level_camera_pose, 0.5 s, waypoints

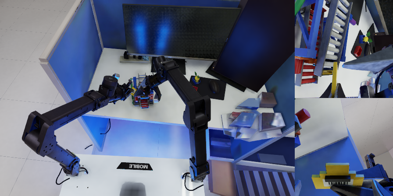R -31 742 545, -76 65 -7, -23 -37 -90, 75. L -62 749 548, 60 55 58, 56 -81 18, 4. Camera 946, 2 83 56, 100 -3 0
R492686386424565493477463410075 L484687387560555558556419518004

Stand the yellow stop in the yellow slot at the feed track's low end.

R500685384438578503509511401075 L484687387560555558557420518000
